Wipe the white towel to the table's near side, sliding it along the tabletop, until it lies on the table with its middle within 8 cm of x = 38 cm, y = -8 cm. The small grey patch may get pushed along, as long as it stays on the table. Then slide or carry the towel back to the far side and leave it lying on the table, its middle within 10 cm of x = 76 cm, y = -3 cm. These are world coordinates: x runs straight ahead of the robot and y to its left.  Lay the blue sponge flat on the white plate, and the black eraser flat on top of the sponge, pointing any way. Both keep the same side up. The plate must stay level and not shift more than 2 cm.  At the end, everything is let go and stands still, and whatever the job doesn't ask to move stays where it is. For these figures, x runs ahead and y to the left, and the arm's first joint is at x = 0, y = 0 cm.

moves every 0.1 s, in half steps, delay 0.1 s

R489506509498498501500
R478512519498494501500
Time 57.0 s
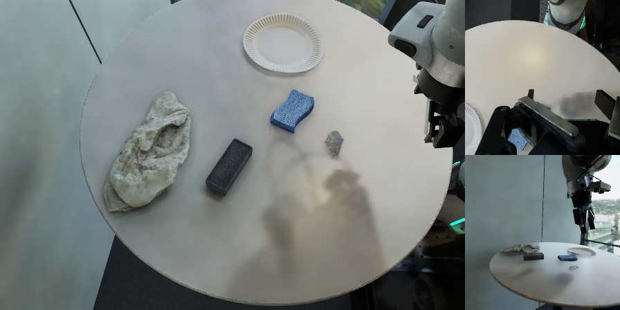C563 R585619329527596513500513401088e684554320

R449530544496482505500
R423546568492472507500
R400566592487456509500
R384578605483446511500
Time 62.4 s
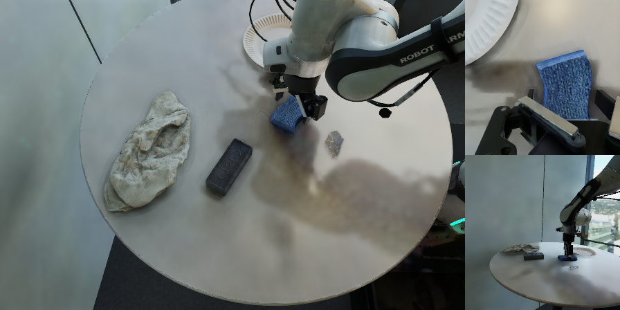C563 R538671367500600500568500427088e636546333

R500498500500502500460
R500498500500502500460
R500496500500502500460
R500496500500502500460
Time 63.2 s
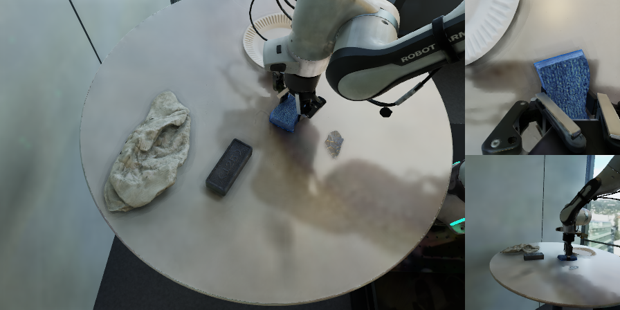C563 R538670367500600500568500427056e636546333

R503466501
R500428516
R498394533
R494396588502498499490
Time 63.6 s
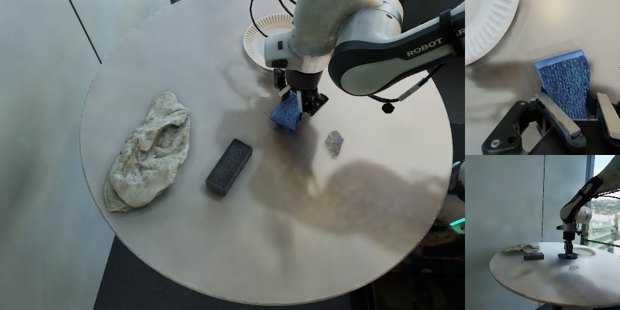C563 R538666367500600499568499427056e639545333

R493410636504496500490
R495448677505492497490
R495478693504490495490
R488500689503488494490
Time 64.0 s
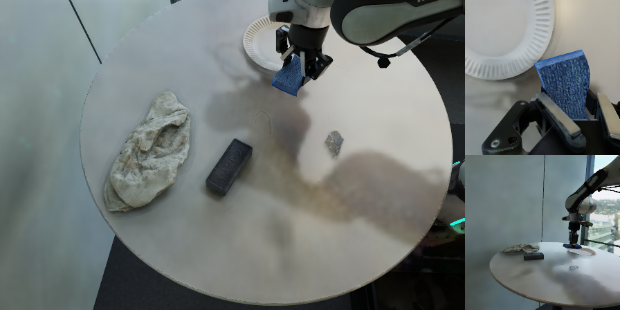C563 R538652384497600499569501427055e641546335

R478510684502488492490
R472528664504488491490
R470542649504488491490
R471566609503490489490
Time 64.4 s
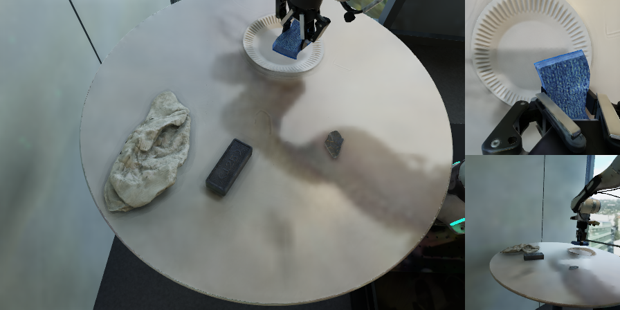C563 R539652409496600499571502430055e630548338

R475582578502492492490
R476584548502494492490
R476580531504496495490
R478560522
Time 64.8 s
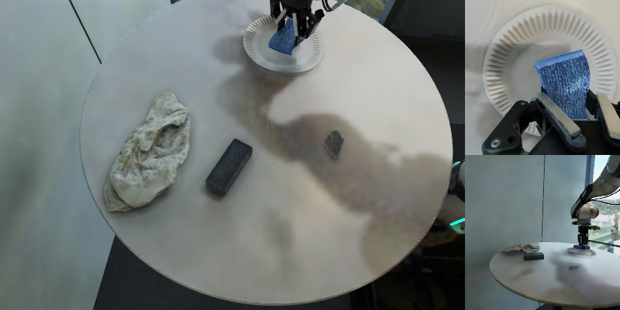C563 R538662419499600499573500432055e618552341

R479544516
R480526513
R482516512
R483510511
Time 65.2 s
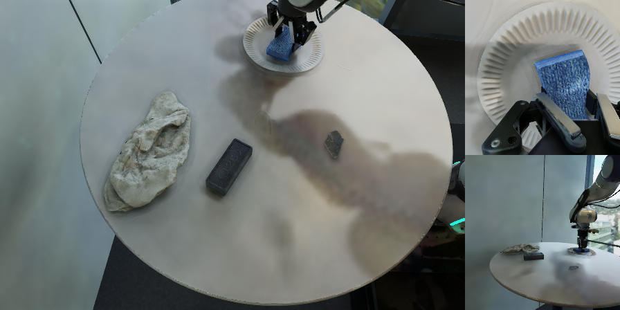C563 R538668420501600500573499432055e614554341

R483510511
R485510510
R484510509
R486510508
R489508509
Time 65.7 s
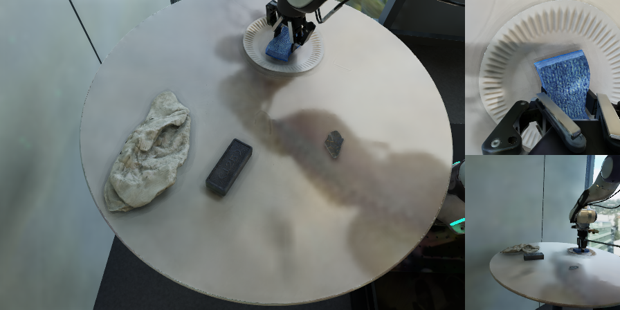C563 R537668421500600500574500432055e613554342

R492504507
R496502505
hold
hold
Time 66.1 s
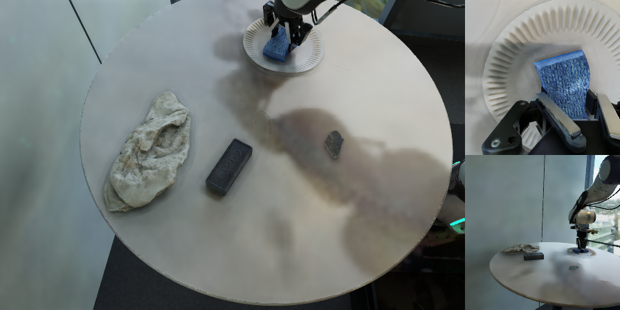C563 R535670422500600501574500433055e611555342

R503496496
R503498496
R503498496
R503498496
R503498496
R503498496
R503498496
R503496496498500501534
R503496496498500501534
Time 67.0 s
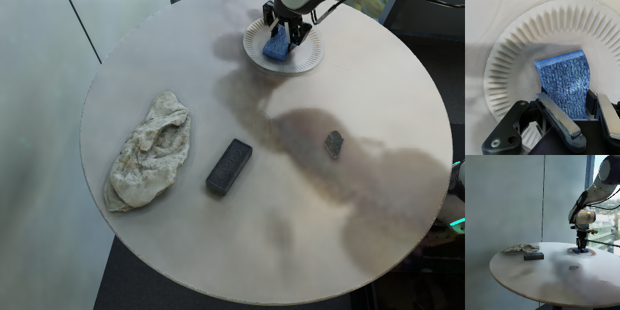C563 R535670422500600501574500433055e611555342

R503494496498500501534
R503494496499500498525
R503480496499500498516
R503466496499500498507
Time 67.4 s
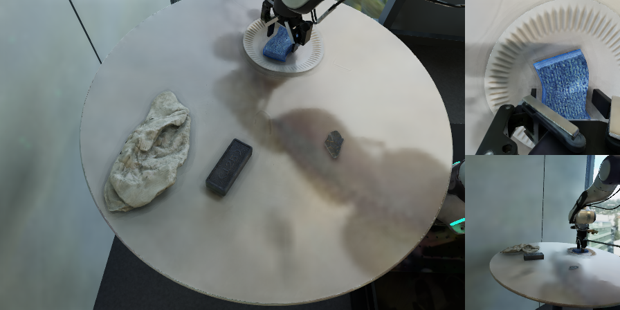C563 R535669422500600501574500433081e611555342

R504428495
R504394495
R491380459501498497500
R479380425
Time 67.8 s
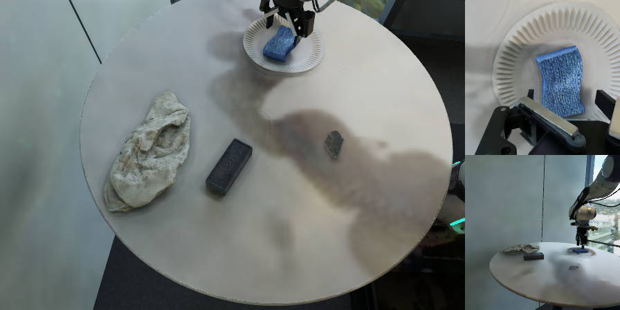C563 R534660421499600500575500434088e615553341

R463420379503498496500
R453460348503496496500
R449492334502494495500
R455512331503494494500
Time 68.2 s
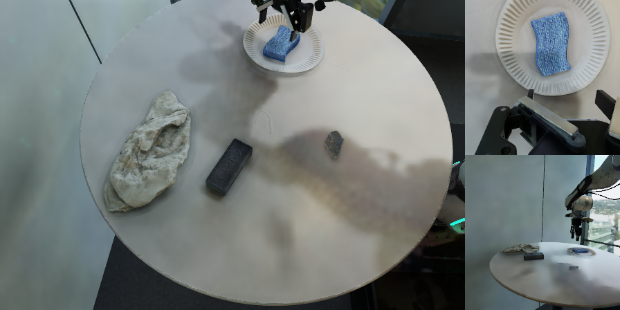C563 R528647408498600499577501436088e622550338

R459516335503494494500
R459512340504494495500
R457508343505494497500
R456506346505494497500
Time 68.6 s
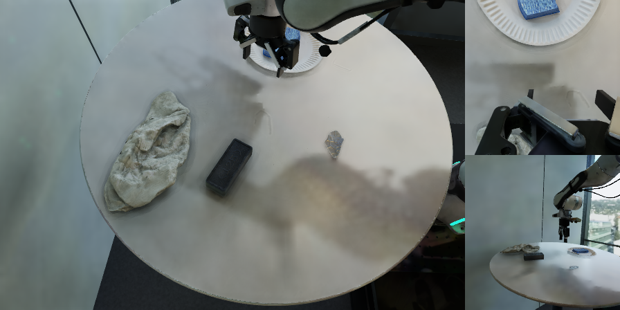C563 R517648378500600498581499441088e623548333

R454508347506496499500
R454508350506496499500
R450510352506496499500
R446510356506496499500
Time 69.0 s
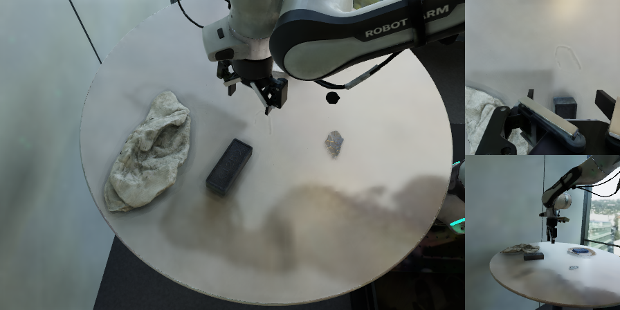C563 R509647352500600498584499446088e622548329

R443512376506498499500
R443514392506500499500
R452516426506502499500
R460516449505504497500
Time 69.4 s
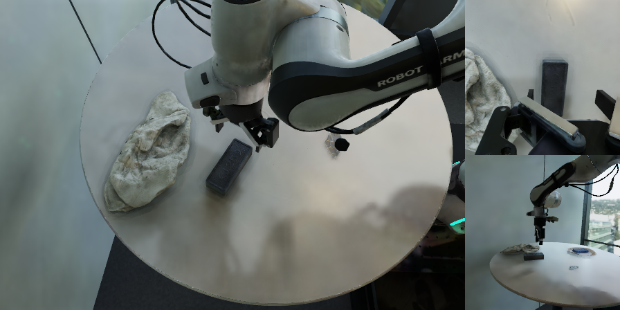C563 R503647331499600498587499450088e620549325

R471514477505506497500
R478512494505506497500
R485510502505506497500
R490510503505506497500
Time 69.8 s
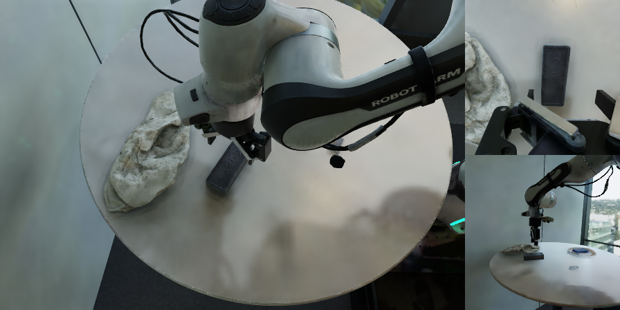C563 R500648326499600498587500450088e617550324

R492510502505506497500
R493510504505506497500
R495510503505504497500
R496508502
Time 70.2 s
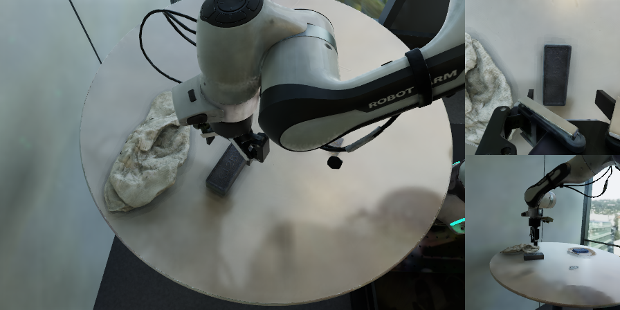C563 R499648326499600499586500449088e616550324

R497504504
R500500504
R500498504
R502496504
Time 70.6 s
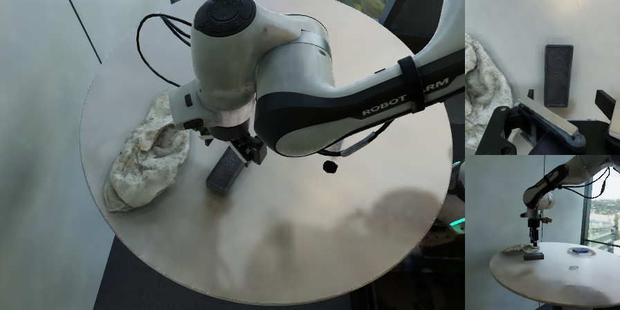C563 R499649326500600501586500448088e615551323

hold
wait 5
R503514501
R503530501
R504558503
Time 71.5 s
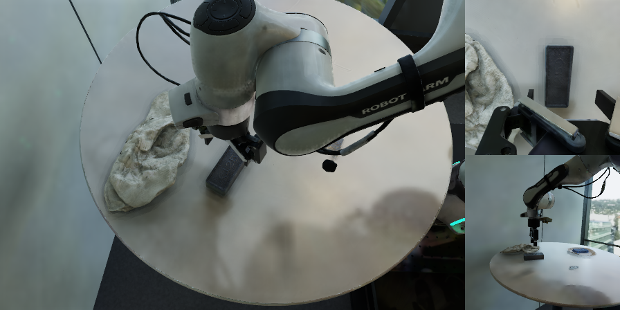C563 R499649327501600501585500448088e614551323

R501582502
R496592502
R496590502
R496576502
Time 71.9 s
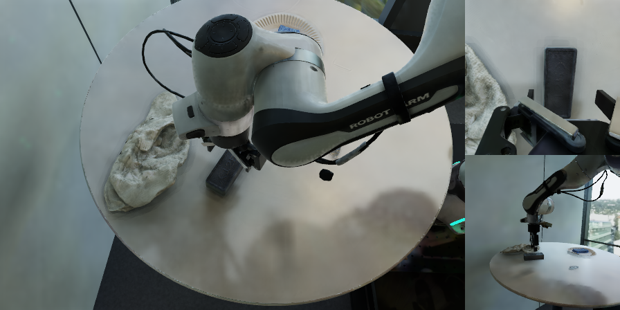C563 R500658327502600502586499448088e612552323

R496562500
R496544500496500505500
R496532500496500505500
R496520497494500506500
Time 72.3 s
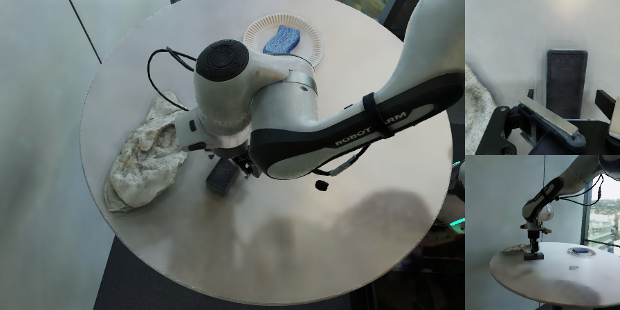C563 R500667327503600503586499448088e609554322

R496512497494500506500
R496510497494500506500
R496508497494500506500
R497508499494500506500
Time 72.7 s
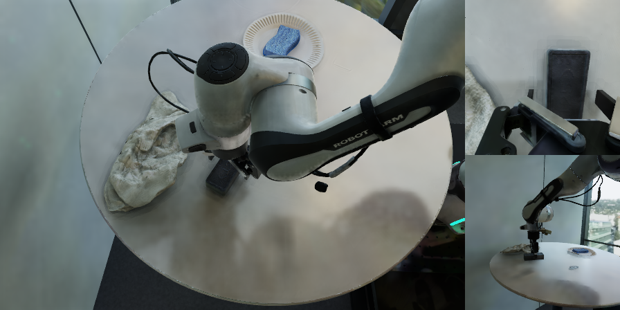C563 R499668327502600503586499448088e608554322

R499510498496500505500
R500508500
R502504499
hold
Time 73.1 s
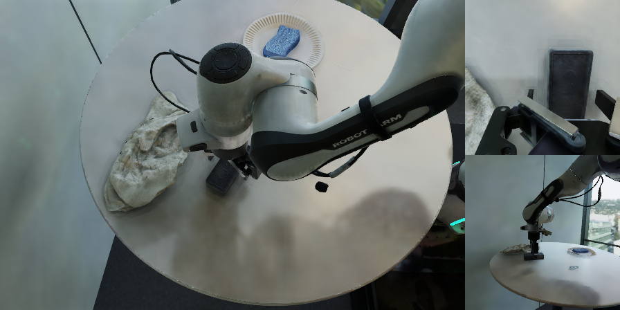C563 R499669327501600501585500448088e608554322

R501498497
R500498496
R501496497
R501496497
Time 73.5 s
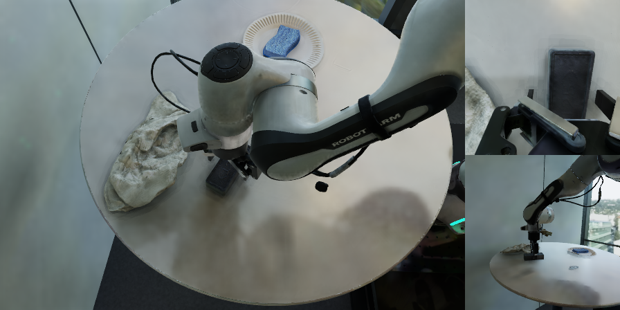C563 R499669327500600501586500448088e608554322

hold
hold
hold
hold
hold
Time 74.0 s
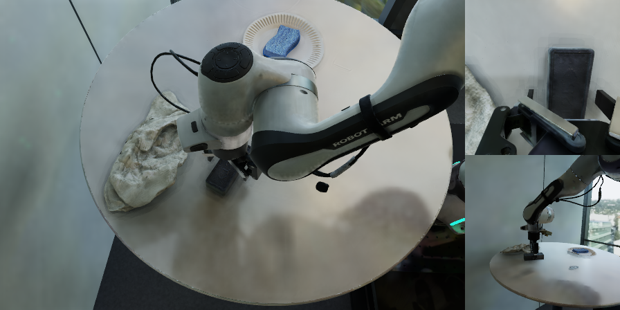C563 R499669327500600501586500448088e608554322

hold
hold
R503500501499500498460
R503500501499500498460
R503498501499500498460
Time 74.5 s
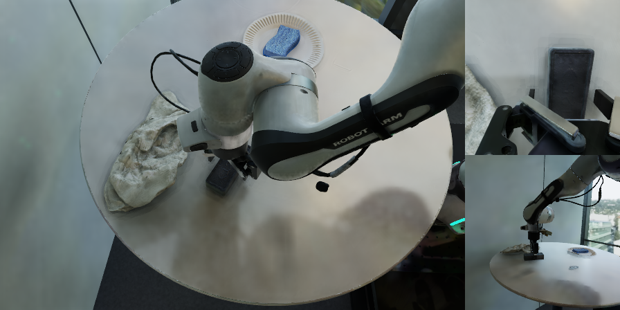C563 R499669327500600501586500448080e608554322

R503498501499500498460
R504496498499500498460
R504494498499500498460
R502494499499500498460
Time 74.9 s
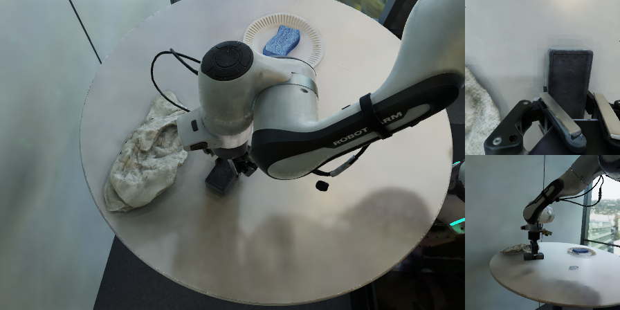C563 R499669327500600501586500448049e608554322

R500496500500500500460
R500480500500500500460
R500466500500500500460
R502426504
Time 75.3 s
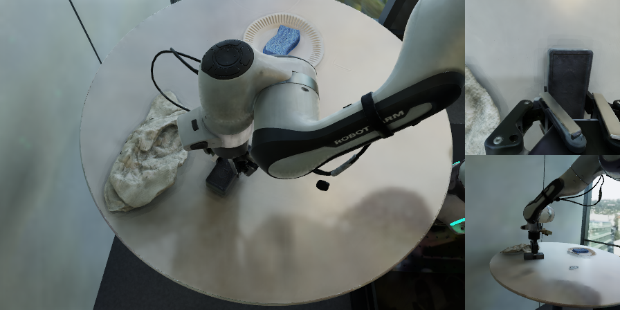C563 R499668327500600500585500448048e609553323

R501392511
R514378550
R526380588
R542418634
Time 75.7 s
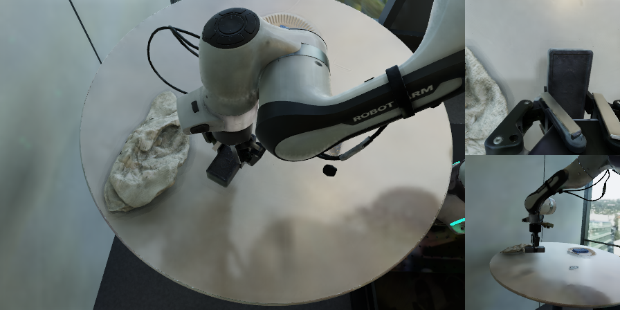C563 R501654329500600499585499448048e615551324

R553456663
R559486673
R565504672
R567508666504500498490
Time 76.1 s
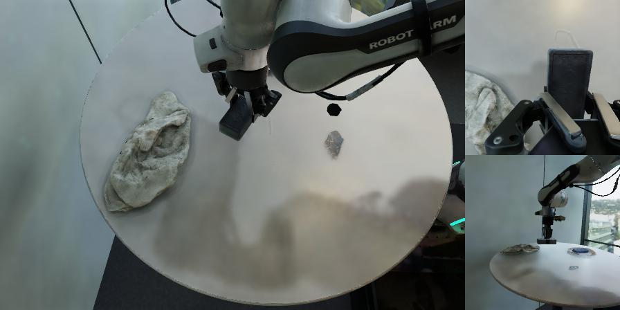C563 R507645349499600498585500448048e622548328

R565506663
R564502661
R562500662
R560500663
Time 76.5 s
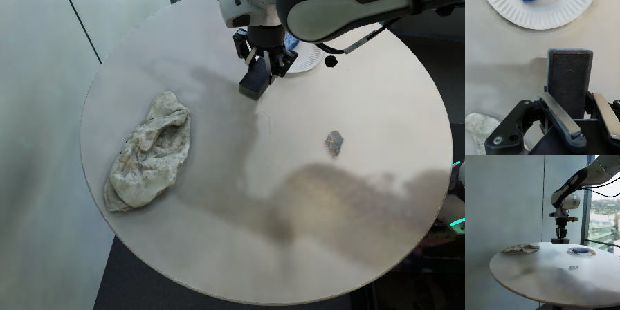C563 R519646377500600498585499447048e625548333

R559500664504500500490
R552498661
R544498658
R531514643
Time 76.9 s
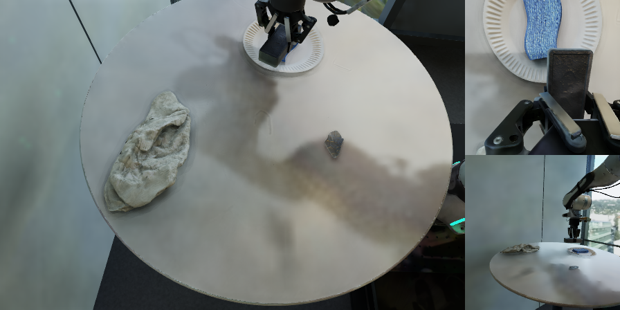C563 R531646401500600499585499447048e626548337

R521532633
R506558597
R492578573
R481580549
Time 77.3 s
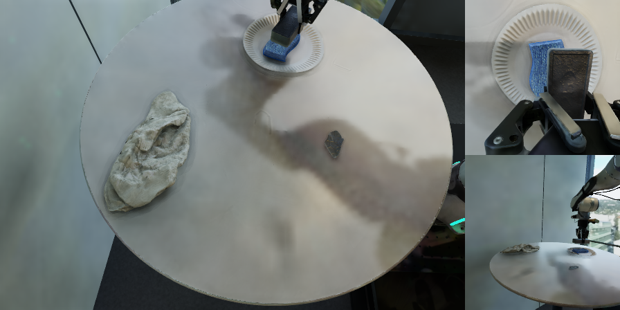C563 R538650417500600498585499447048e623550340

R477574533
R480556525
R484542520
R486524519
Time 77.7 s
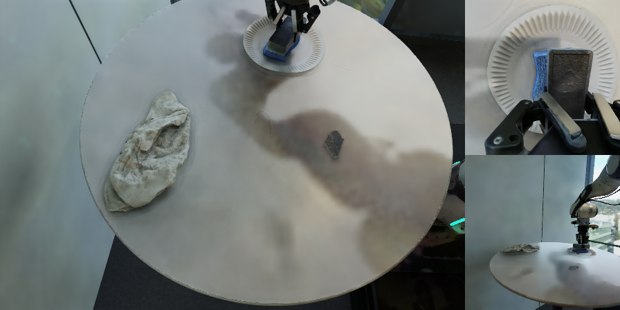C563 R537660420501600498585498447048e617552342

R486512517
R488506516
R488504516
R488504516
R488504516
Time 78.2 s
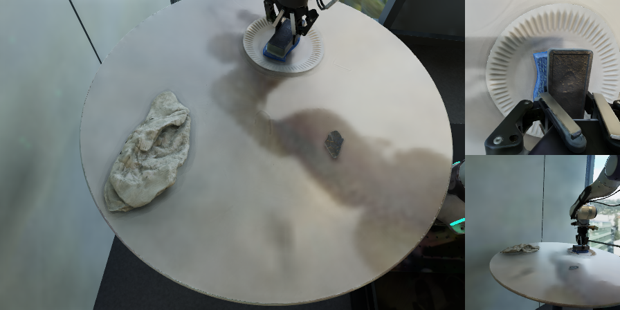C563 R537662420501600498585498447048e616553343

R490506515
R492506511
R496504509
R497502506
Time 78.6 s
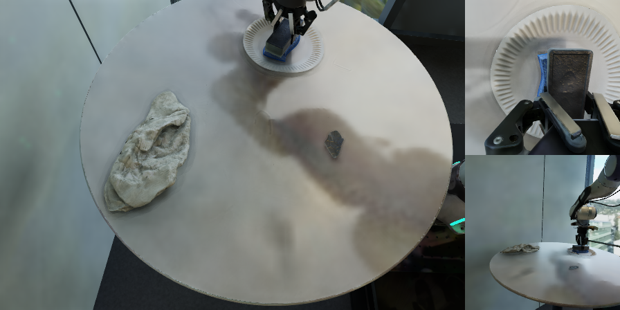C563 R536663421500600500585500447048e615553343

R497498504
R496496502
R496496500
hold
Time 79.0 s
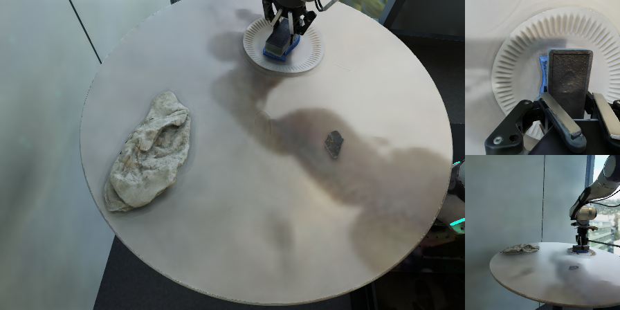C563 R536663422500600500585500447048e615553343

hold
hold
R503500496
hold
hold
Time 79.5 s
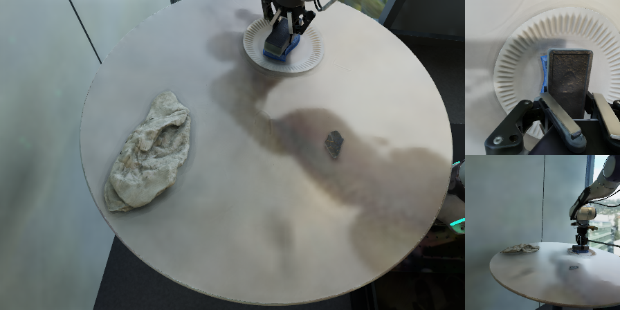C563 R535663422500600501585500447048e615553343

hold
R503498496499502498540
R503498496499502498540
R501496497500502500540
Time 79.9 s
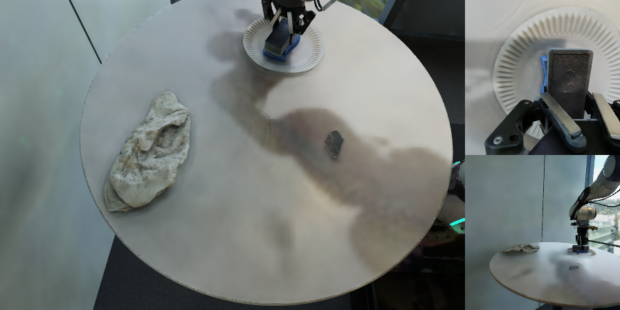C563 R535663422500600500585500447052e615553343

R500494500500502500532
R500478500500502500524
R502462499500502500515
R496422493500502500505
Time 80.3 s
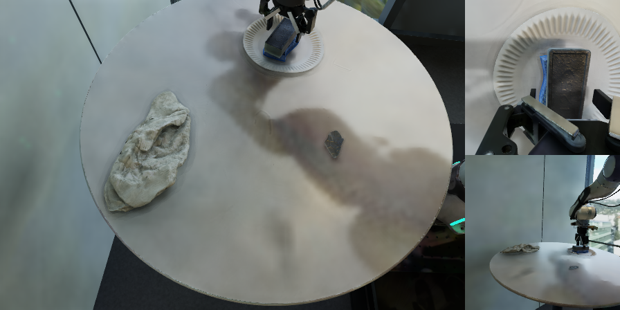C563 R535662422501600500585500447086e615553343

R493386488
R458388453501504502500
R427404422504506503500
R397448392504510503500
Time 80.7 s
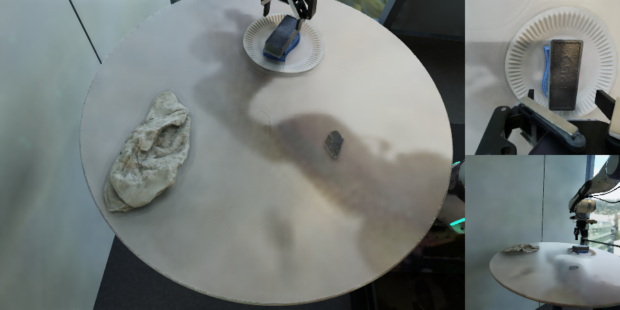C563 R531648419499600498585500447088e617552341

R379484377504512500500
R374508375504514500500
R373516383504516500500
R369518392504516503500
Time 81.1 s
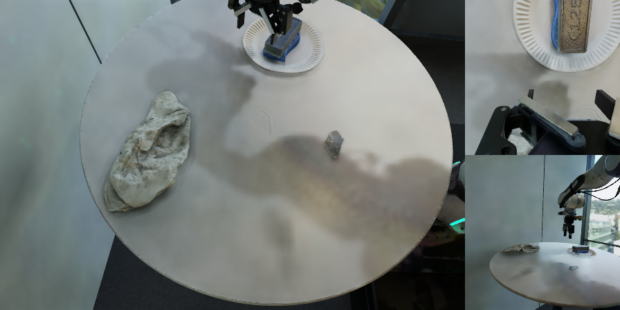C563 R513643399497600498583502444088e615552337

R365518396505518504500
R360516395504520507500
R354516393504520507500
R351516392502518508500
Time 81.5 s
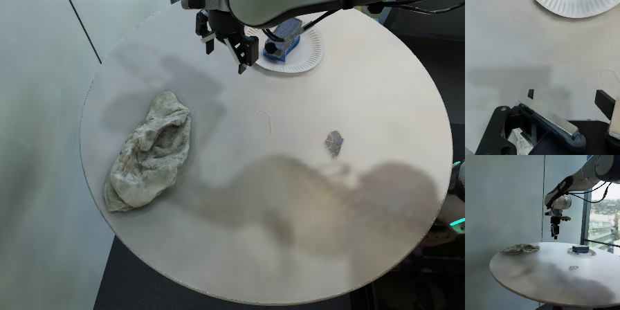C563 R497645382496600499579503439088e607555334

R349518392502518508500
R349518392502518508500
R350518393501518506500
R363516402500516504500
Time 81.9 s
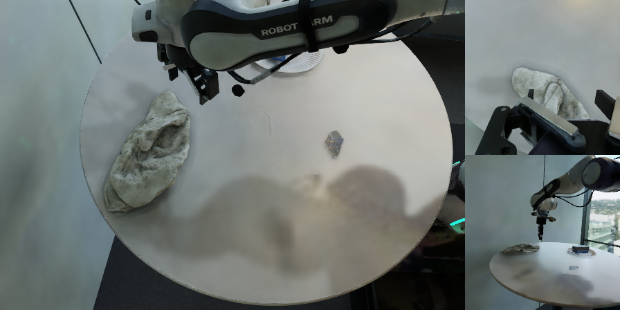C563 R474647361492600500574506433088e595564330

R375516414501514502500
R403514440501510502500
R424510462501510502500
R451508486499508503500
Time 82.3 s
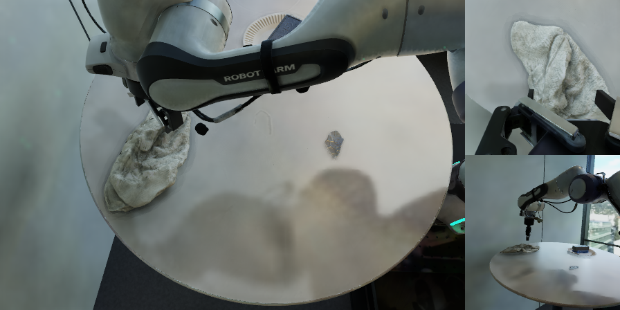C563 R458648346491600501572508431088e584574326

R470504500498508501500
R483502507498506501500
R489500509498506501500
R491500509498506501500
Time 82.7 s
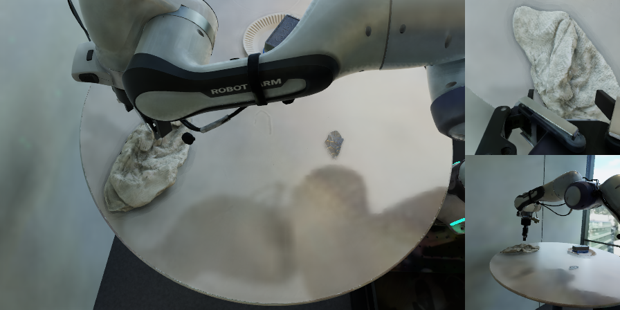C563 R454649344490599502571509430088e580579326

R496502509497506499500
R498504508
R497504504
R497504499
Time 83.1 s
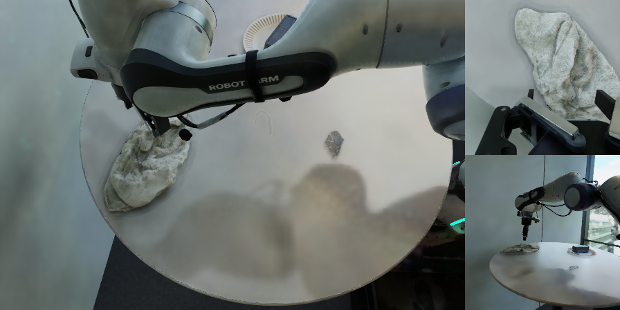C563 R453649346490600502570508429088e579580327

R498502496
R500500496
hold
hold
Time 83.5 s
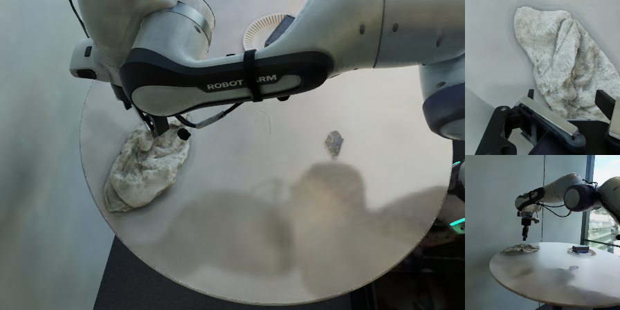C563 R453649345490600501569507428088e579581327

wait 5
R501512502
R501524502
R501548502
R501568502
R501574502
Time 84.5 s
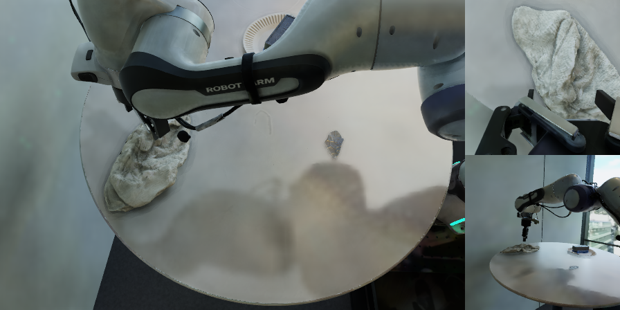C563 R453652345491600501569507428088e578581327

R500574500
R500560500
R499548498
R499532498
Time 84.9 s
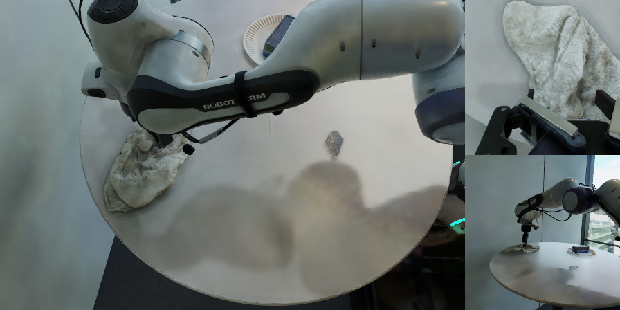C563 R453663346492600501569506428088e577583327

R499522498
R500512500
R500508500
R500506500
